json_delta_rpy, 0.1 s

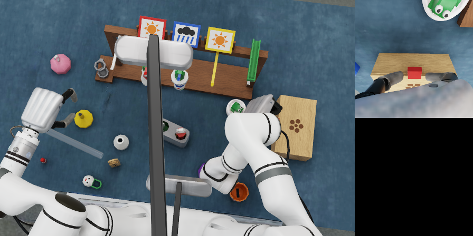R 359 -242 84, -1 -50 -87, 100 -4 0, 38, tips -2 91 129, -16 123 152, -14 79 81, -30 80 71, -46 83 61. L 297 309 228, 30 -61 -73, 89 -10 44, 30, tips 0 90 125, 20 118 147, 18 80 81, 34 81 71, 54 79 71. Camera -4 -1 1354, 26 3 -97, 11 -99 0

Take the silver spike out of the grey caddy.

{"right": {"position": {"x": 0.6, "y": -1.1, "z": 6.1}, "rotation": {"roll": 2.0, "pitch": 1.4, "yaw": 0.3}, "grip": 0.59, "thumb": {"thumb_x": -0.6, "thumb_y": -2.7, "thumb_z": 3.2}, "index": {"index_x": 0.3, "index_y": 3.6, "index_z": 0.6}}, "left": {"position": {"x": 1.5, "y": -12.2, "z": -7.6}, "rotation": {"roll": -1.4, "pitch": 1.7, "yaw": 0.0}, "grip": 0.30}}
